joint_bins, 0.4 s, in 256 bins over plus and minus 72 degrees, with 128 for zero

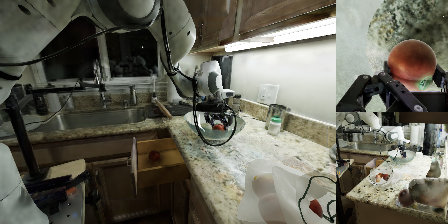R joints -4 46 14 -87 -28 142 9, 759 74 37, 23 -12 -97, -24 95 -17, 63. Camera 208 -344 350, 47 82 -31, 87 -50 -1

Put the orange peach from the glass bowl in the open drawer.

126 110 133 119 133 116 126 182
